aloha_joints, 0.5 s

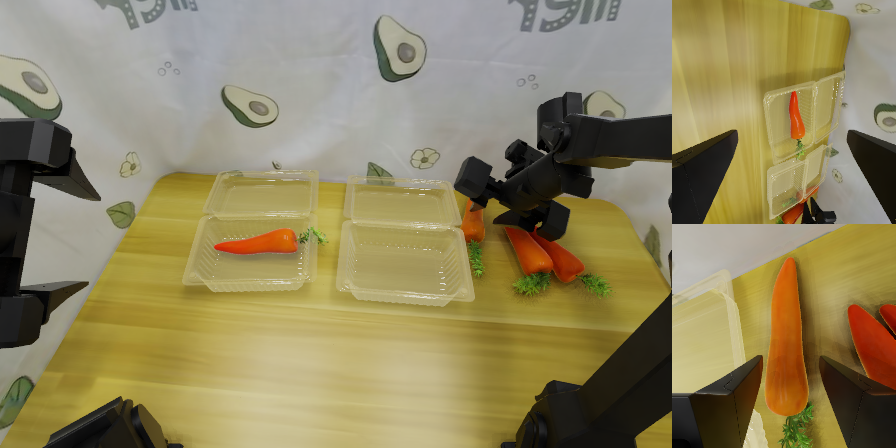R joints -12 101 64 -34 -15 15, 380 -262 50, 37 19 -91, -35 -88 -33, 44. L joints 33 54 69 -82 22 -57, 181 268 237, 51 -12 -85, 85 -5 52, 86. Camera -48 6 530, 64 0 -76, 0 -100 0
[0.569, 0.936, 1.202, -1.433, 0.384, -1.002, 1.00, -0.203, 1.759, 1.114, -0.589, -0.269, 0.263, 0.52]

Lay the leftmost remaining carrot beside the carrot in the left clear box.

[0.569, 0.936, 1.202, -1.433, 0.384, -1.002, 1.00, -0.194, 1.790, 1.107, -0.549, -0.262, 0.274, 0.52]
